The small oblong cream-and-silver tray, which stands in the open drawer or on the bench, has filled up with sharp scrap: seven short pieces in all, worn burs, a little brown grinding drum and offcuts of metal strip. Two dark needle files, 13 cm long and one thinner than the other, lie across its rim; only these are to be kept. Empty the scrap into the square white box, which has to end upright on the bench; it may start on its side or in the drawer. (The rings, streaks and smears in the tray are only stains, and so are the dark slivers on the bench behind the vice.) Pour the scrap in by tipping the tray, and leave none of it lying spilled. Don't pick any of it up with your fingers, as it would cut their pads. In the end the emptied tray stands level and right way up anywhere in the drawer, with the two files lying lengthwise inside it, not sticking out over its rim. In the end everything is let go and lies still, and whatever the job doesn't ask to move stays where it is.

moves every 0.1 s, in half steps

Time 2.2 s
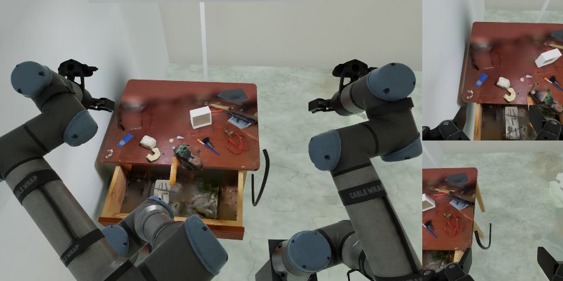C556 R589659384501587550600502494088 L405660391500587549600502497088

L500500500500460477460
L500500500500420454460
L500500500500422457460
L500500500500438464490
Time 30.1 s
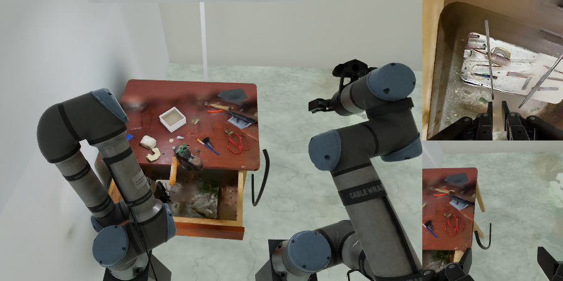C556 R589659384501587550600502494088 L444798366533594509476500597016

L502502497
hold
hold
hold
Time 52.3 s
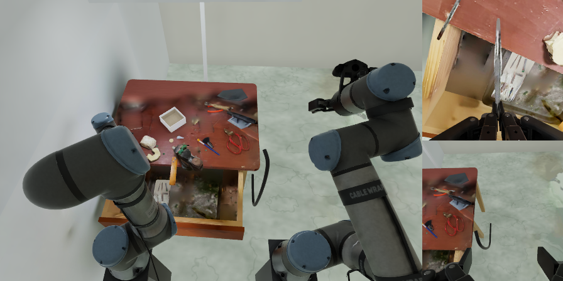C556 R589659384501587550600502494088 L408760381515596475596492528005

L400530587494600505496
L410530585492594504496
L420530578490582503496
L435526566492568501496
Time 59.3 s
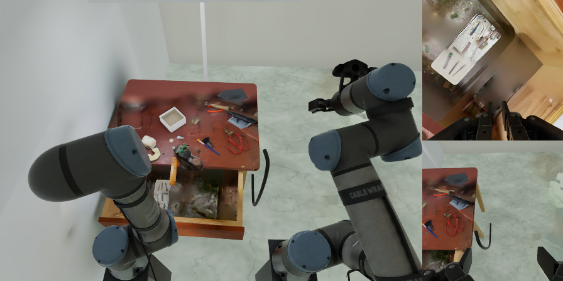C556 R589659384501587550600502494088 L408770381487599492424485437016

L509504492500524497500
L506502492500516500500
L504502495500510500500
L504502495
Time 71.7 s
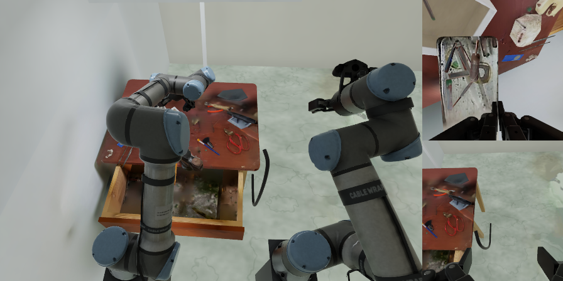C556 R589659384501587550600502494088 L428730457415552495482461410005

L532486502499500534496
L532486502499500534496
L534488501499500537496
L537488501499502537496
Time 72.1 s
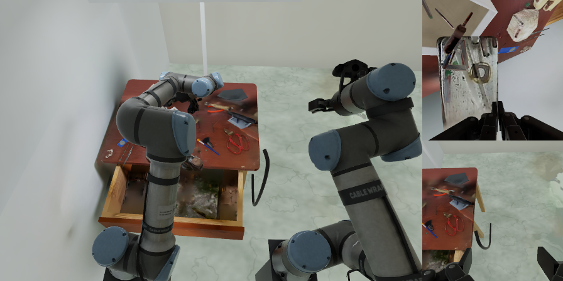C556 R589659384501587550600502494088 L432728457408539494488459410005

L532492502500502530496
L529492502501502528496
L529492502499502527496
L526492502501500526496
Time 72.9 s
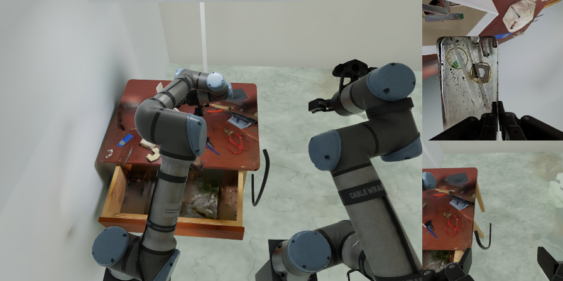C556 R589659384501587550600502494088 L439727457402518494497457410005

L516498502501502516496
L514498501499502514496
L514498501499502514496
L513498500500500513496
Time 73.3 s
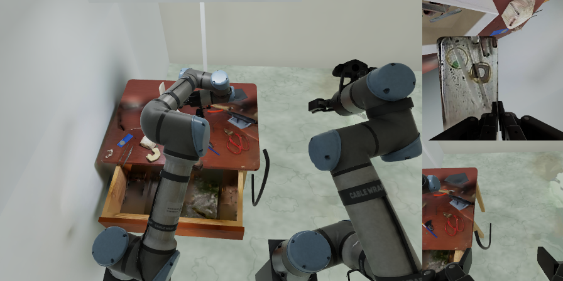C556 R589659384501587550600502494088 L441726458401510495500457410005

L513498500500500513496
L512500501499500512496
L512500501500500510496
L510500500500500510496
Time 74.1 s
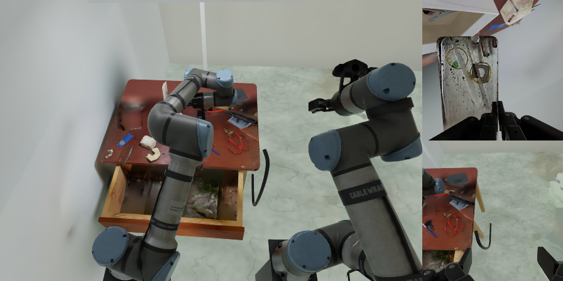C556 R589659384501587550600502494088 L443726458400503495504457410005

L508500499500500507496
L508500499500500507496
L508502499500500507496
L507502500498500509496
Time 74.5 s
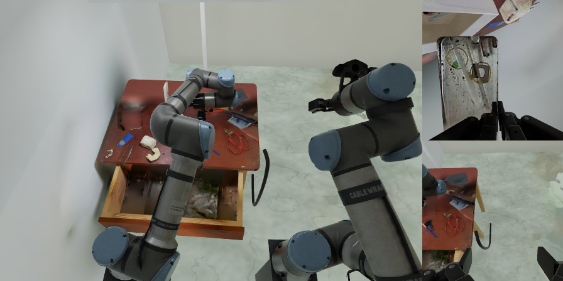C556 R589659384501587550600502494088 L444726458400499495505457410005

L507502500498500509496
L507500500500500507496
L506500499
hold
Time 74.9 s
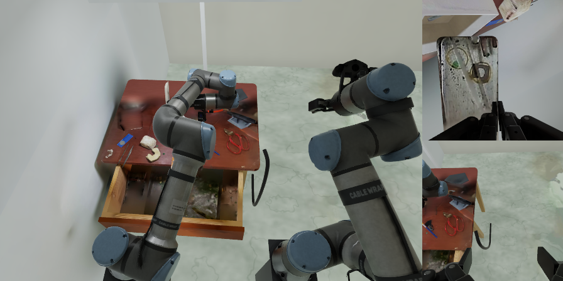C556 R589659384501587550600502494088 L445726458400496495506457410005

hold
hold
hold
hold
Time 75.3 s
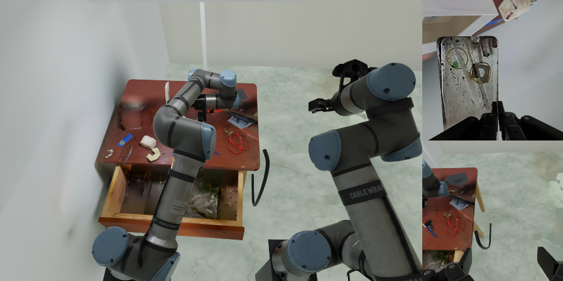C556 R589659384501587550600502494088 L445726458400496495507457410005

hold
L500470500
L499440502
L488424476509492494496
L478412450519484489496
L469412426528476483496
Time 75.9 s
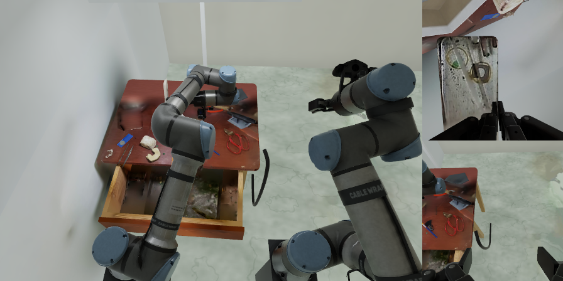C556 R589659384501587550600502494088 L445719455400497492508459409005

L461416410533472480496
L458418400535470477496
L456420396537468475496
L456422393537468475496
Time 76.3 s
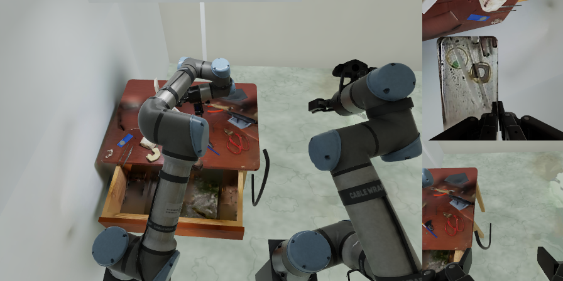C556 R589659384501587550600502494088 L440709444402508480517471406005

L456422393537466475496
L456422393538466476496
L456422393538466476496
L466440419529474482496
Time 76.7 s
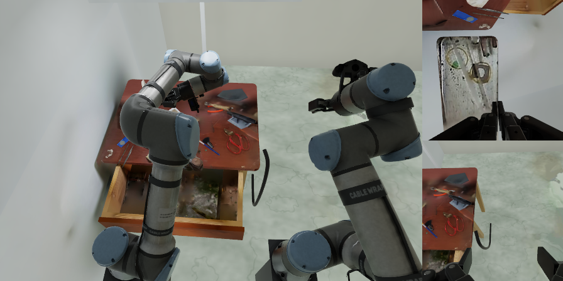C556 R589659384501587550600502494088 L435700432407521469528484405005

L477460445520484487496
L487476467512490491496
L492488484506496495496
L494494491
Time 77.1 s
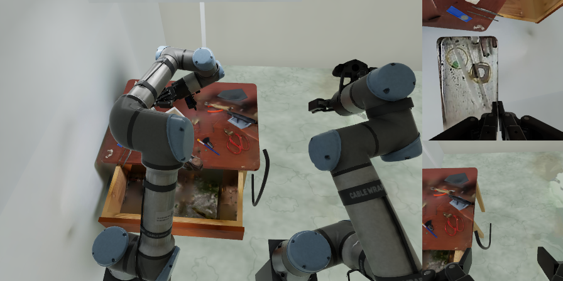C556 R589659384501587550600502494088 L433696426410527466532488406005

L496496495
L497496498
L498496499
L498496499
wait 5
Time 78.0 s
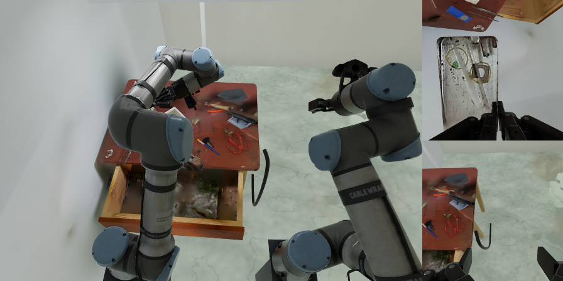C556 R589659384501587550600502494088 L433696426410528466532489406005

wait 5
L497504498
L490508490504494498496
L480516477506488495496
L466526462512480491496
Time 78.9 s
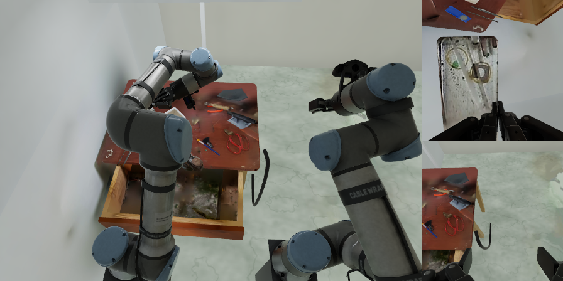C556 R589659384501587550600502494088 L431697425411529464534489407005

L453538444518472486496
L443550426523466483496
L435564410529458479496
L432576398534454476496
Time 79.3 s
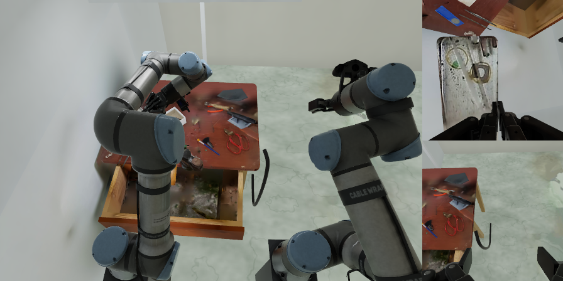C556 R589659384501587550600502494088 L425702417419538456546495411005

L432590385538448474496
L436602376543444470496
L441612369547442468496
L451622367551440466496
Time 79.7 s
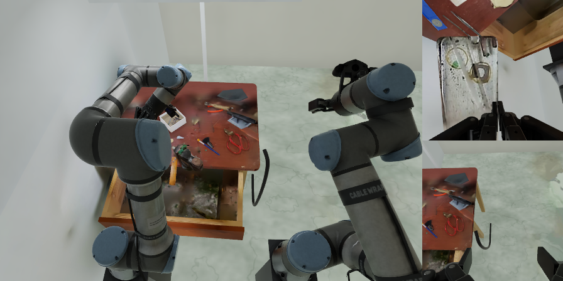C556 R589659384501587550600502494088 L417714402436556447565503424005

L459628366554440466496
L473632368557440465496
L485634372560442465496
L494634380561444466496
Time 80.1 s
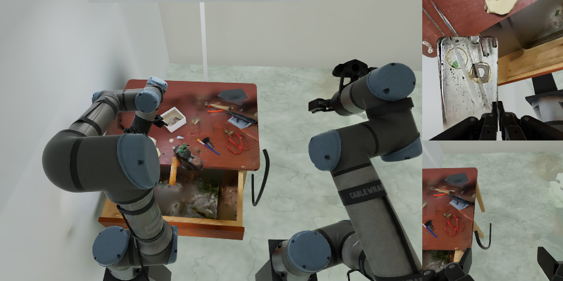C556 R589659384501587550600502494088 L413727388456573448581507441005

L505632388563446467496
L514626400562450469496
L521618410562454472496
L525608421561458473496
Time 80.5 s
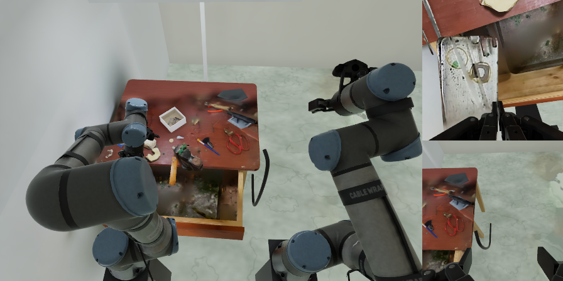C556 R589659384501587550600502494088 L414744373479591464593508465005

L531598430558464477496
L532588442555468481496
L533576450549472485496
L532564459545476487496
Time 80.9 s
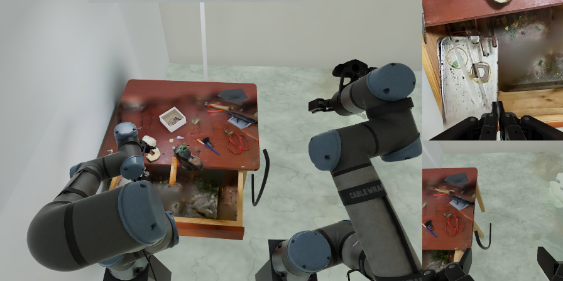C556 R589659384501587550600502494088 L417755366491598484598506480005

L528552466539480489496
L524540475530486493496
L518528483522490494496
L510518490512494497496
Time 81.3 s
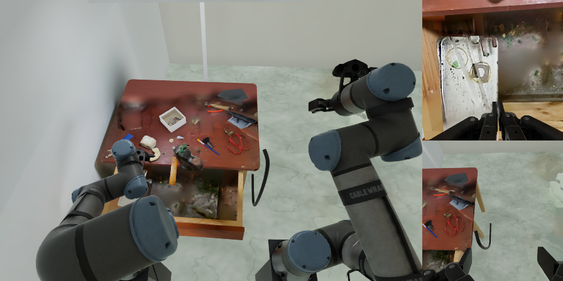C556 R589659384501587550600502494088 L420760362495600497599505488005

L506510495507496498496
L502506497
L501504498
hold
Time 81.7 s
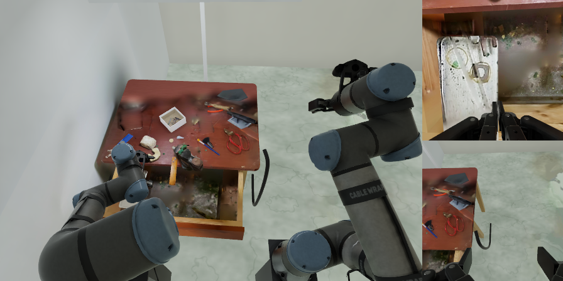C556 R589659384501587550600502494088 L420762362496600500599504489005

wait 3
L499504502
L494510508
L488524516
L479540527
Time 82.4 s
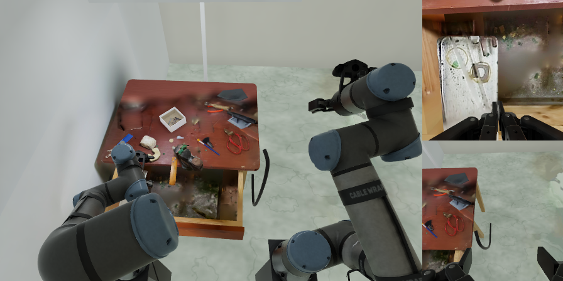C556 R589659384501587550600502494088 L420763363496600500599504489005

L473558535501500498496
L467574540
L461590541504498498496
L458604538
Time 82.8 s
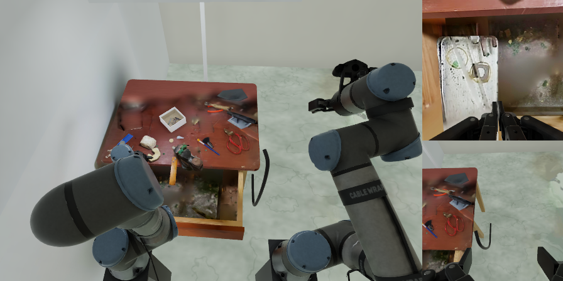C556 R589659384501587550600502494088 L416771367497600501599504490005

L457614533
L461622525503496500496
L463624515
L471624505502496497496
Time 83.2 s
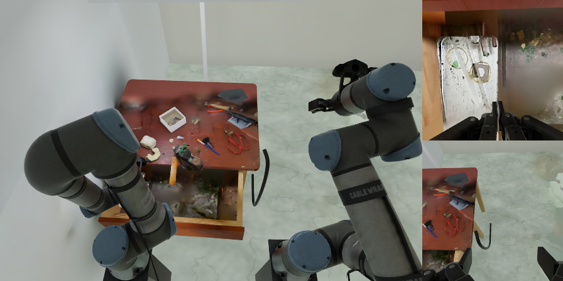C556 R589659384501587550600502494088 L411785371497600502600503491005

L476620495
L483610487
L488600483
L493584480503498500496
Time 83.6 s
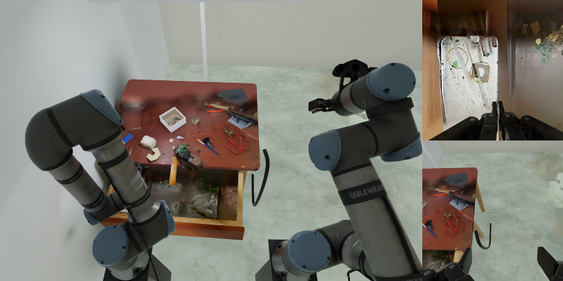C556 R589659384501587550600502494088 L408799370498600503600502492005

L496568482
L499550484
L500532490
L500518493
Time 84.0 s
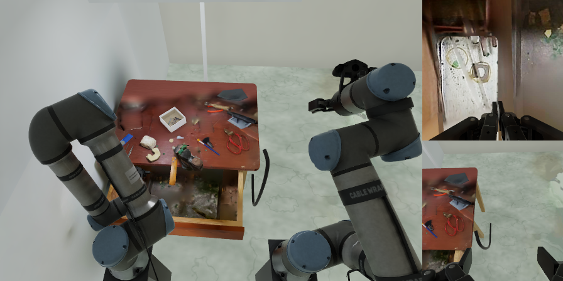C556 R589659384501587550600502494088 L408805368498600504600503493005

L501510496
L501504498
hold
hold
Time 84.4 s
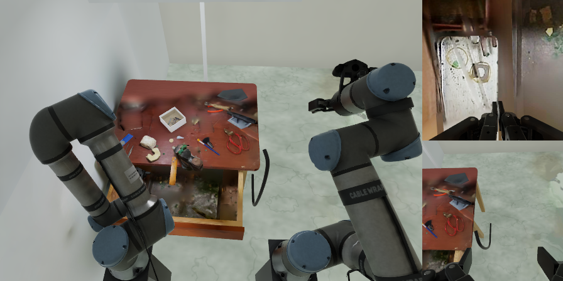C556 R589659384501587550600502494088 L408806368498600504600503493005

hold
L501502498498500499518
L501502498498500499518
L501502498498500499518
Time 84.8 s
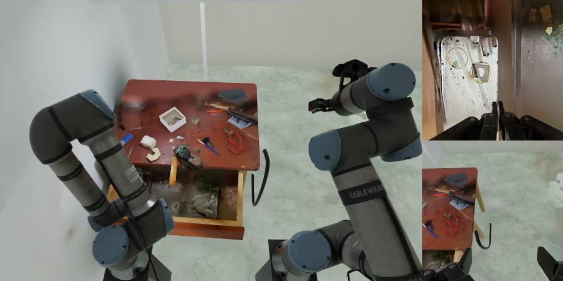C556 R589659384501587550600502494088 L408806368498600503600502493009

L499500502500500500518
L499500502500500500509
hold
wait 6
L499468502
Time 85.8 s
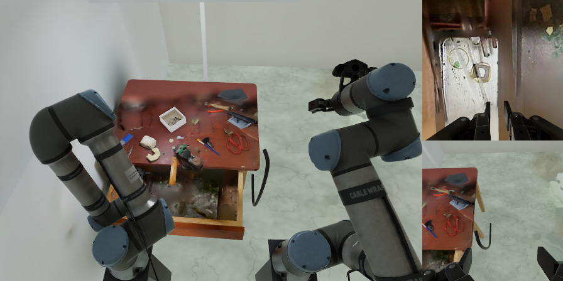C556 R589659384501587550600502494088 L408806368498600503600502493022

L499440502
L489402517500506500500
L481372531498512499500
L475354546497518498500
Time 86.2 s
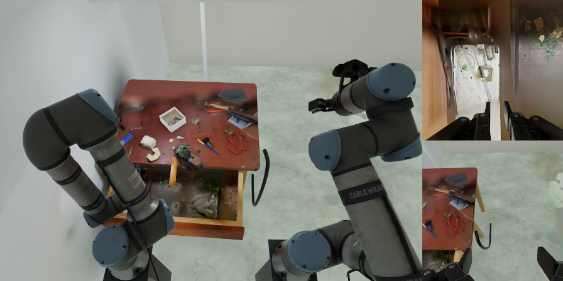C556 R589659384501587550600502494088 L407796370498600503600502491022

L468342558497522498500
L465334562494524498500
L474370548496520499500
L472368549496520499500
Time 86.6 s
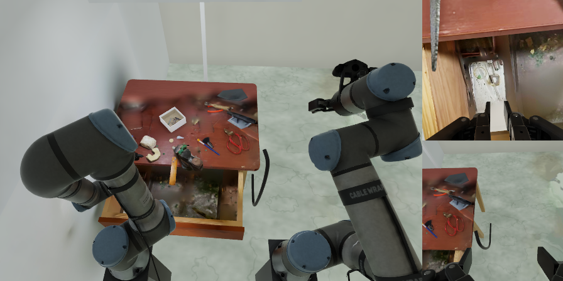C556 R589659384501587550600502494088 L403778377499600502598501482022

L471366551496520499500
L468356558497522498500
L475384546497518498500
L481418531498512499500
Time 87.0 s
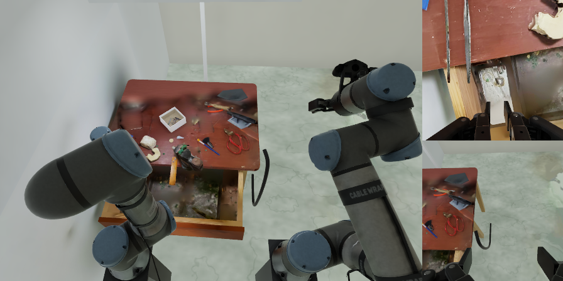C556 R589659384501587550600502494088 L399763383500600500597500474022

L491452516498506499500
L497476508
L499488504
L500494503
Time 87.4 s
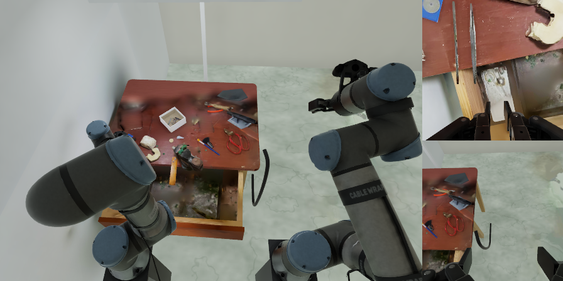C556 R589659384501587550600502494088 L398759385500600500596500472022

hold
hold
hold
hold
L487498523
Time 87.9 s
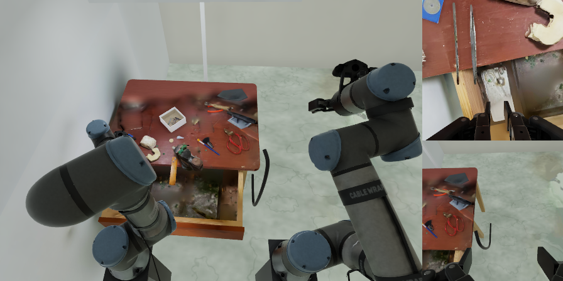C556 R589659384501587550600502494088 L398758385500600500596499472022

L462498566
L449498589
L456500580
L469502557
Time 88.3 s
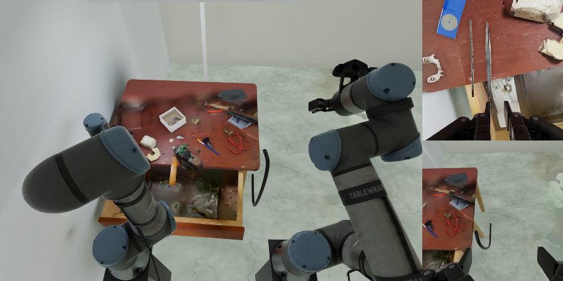C556 R589659384501587550600502494088 L394758393500600500596500472022

L483502532
L491502516
L495502506
hold
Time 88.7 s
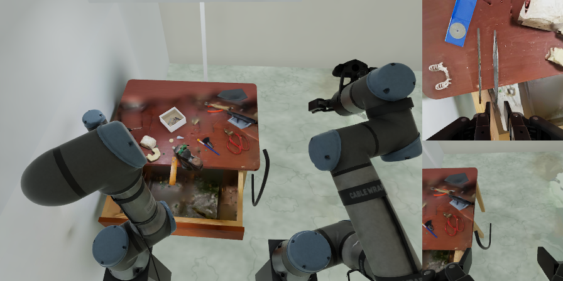C556 R589659384501587550600502494088 L392758396500600500596500472022

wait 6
L502518501502498501500
L505552504502492501500
L506570502502490501500
L507562500500492500500
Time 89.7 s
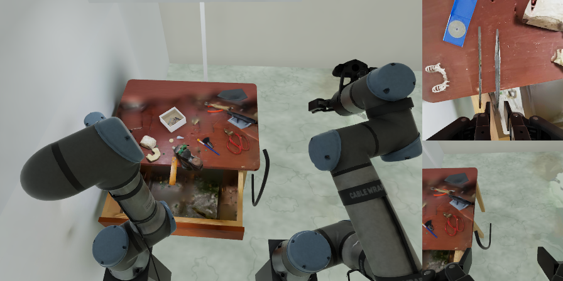C556 R589659384501587550600502494088 L392762397500600500597500474022

L506546499500494500500
L504526498
L504514498
L503506500
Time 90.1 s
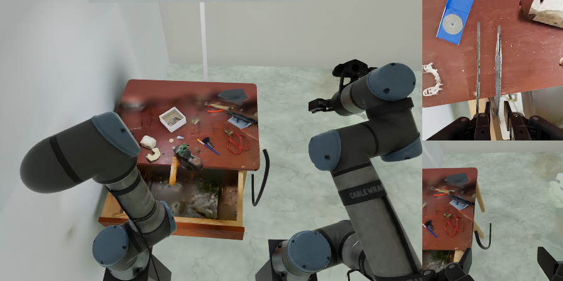C556 R589659384501587550600502494088 L392766397500600500597500476022

L503504500
hold
hold
L503500500500500500478
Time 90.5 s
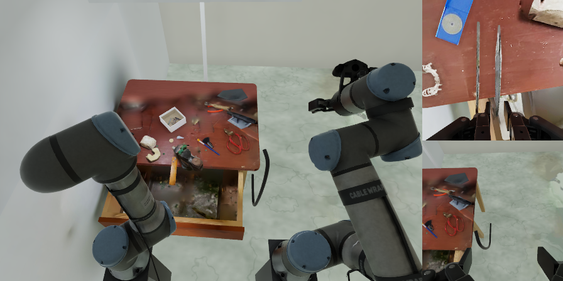C556 R589659384501587550600502494088 L393767397500600500597500476022

L503500500500500500478
L501500498500500500478
hold
L501500498500500500490
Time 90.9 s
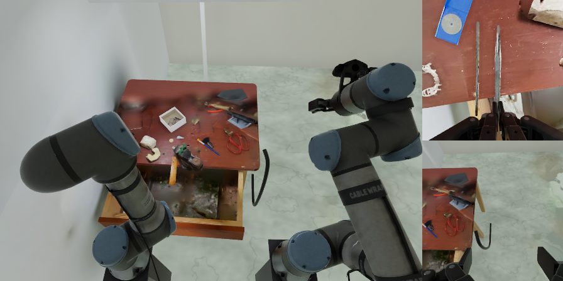C556 R589659384501587550600502494088 L393767397500600500597500476005

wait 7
L500470500
L500440500
L503422472500494510496
L506412449500488523496
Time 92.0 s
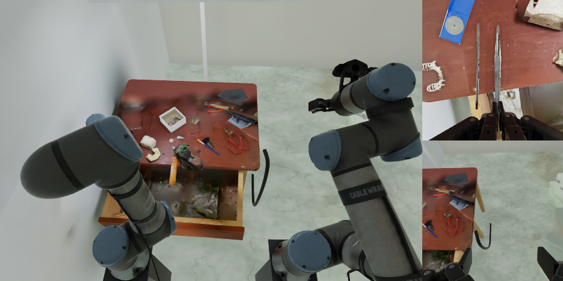C556 R589659384501587550600502494088 L393762396499600500597501477005

L510414424500482533496
L513418404501478538496
L511438423501482531496
L507458445501488521496
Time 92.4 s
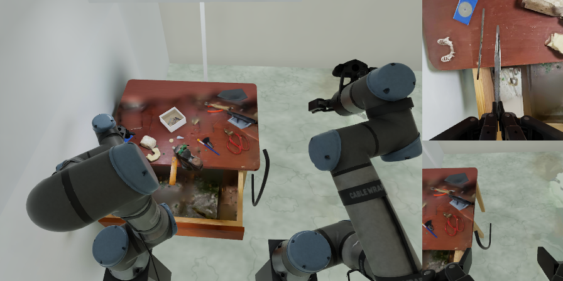C556 R589659384501587550600502494088 L394752386485599500598514484005

L504476468500492513496
L502488484500496507496
L500494493
L500498497
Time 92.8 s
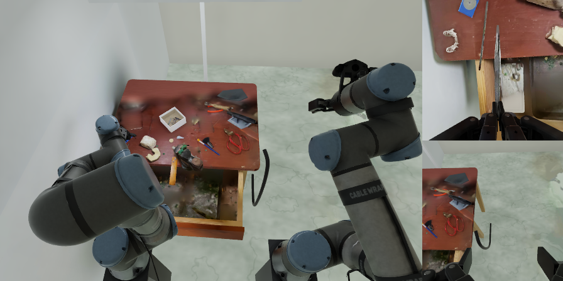C556 R589659384501587550600502494088 L394750384481598499597518487005

hold
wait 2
L508508486
L528532451499498504496
L550558405500494510496
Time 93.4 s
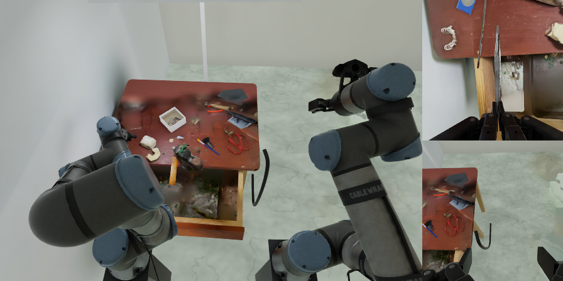C556 R589659384501587550600502494088 L396751381481598499597519487005

L569580361501492516496
L574588340502490517496
L563576355501492516496
L544554393501494511496
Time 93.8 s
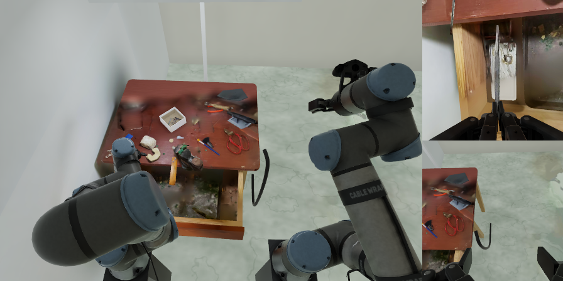C556 R589659384501587550600502494088 L403760366475597498596524490005

L525532434502496507496
L514516465
L507508485
L503502492
